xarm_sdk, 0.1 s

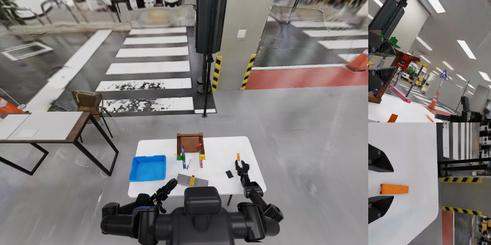R 542 -445 52, 91 -13 -39, -12 -99 3, 39. L 325 144 207, 63 -74 23, -21 -44 -87, 17. Camera -84 47 1376, 65 1 -76, -2 -100 -3
right.set_servo_cartesian([541.7, -445.1, 52.1, 175.5, -66.8, -3.0])
right.set_gripper_position(320)
left.set_servo_cartesian([325.1, 143.9, 206.7, -75.3, -25.7, -146.3])
left.set_gripper_position(138)

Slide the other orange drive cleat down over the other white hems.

right.set_servo_cartesian([544.5, -450.9, 53.2, 176.9, -67.3, -5.7])
right.set_gripper_position(334)
left.set_servo_cartesian([325.1, 144.0, 206.9, -75.3, -25.7, -146.3])
left.set_gripper_position(141)
